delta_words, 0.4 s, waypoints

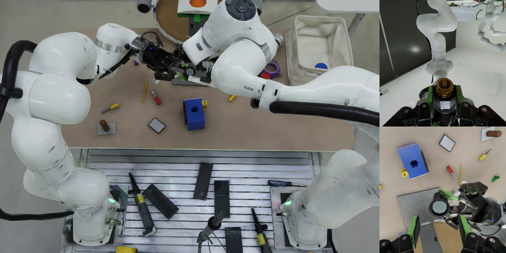R 3 838 596, -31 93 19, -94 -32 8, 60. L -22 902 609, 82 -6 -57, 58 2 82, 33. Camera 1165, -1 91 42, 100 1 0

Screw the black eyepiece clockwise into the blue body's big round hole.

R left 13 down 37 away 7 tipaway 0 open 1 L right 1 up 1 away 1 tipaway 0 close 33
